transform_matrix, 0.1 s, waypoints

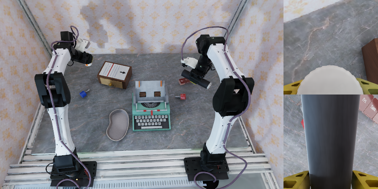R 395 -306 175, 8 -3 -100, 76 -64 8, 40. L 601 304 137, 59 -24 -77, -39 -92 -1, 43. Camera -161 14 866, 56 -3 -83, -4 -100 1
right matrix: 0.643 0.761 0.081 0.395 0.765 -0.643 -0.027 -0.306 0.032 0.079 -0.996 0.175; gripper: 0.040
left matrix: 0.712 -0.388 0.586 0.601 -0.304 -0.922 -0.241 0.304 0.633 -0.006 -0.774 0.137; gripper: 0.043

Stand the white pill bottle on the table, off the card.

right matrix: 0.721 0.674 0.163 0.393 0.687 -0.726 -0.034 -0.346 0.095 0.136 -0.986 0.175; gripper: 0.026
left matrix: 0.694 -0.412 0.590 0.612 -0.314 -0.911 -0.267 0.328 0.647 0.000 -0.762 0.117; gripper: 0.030
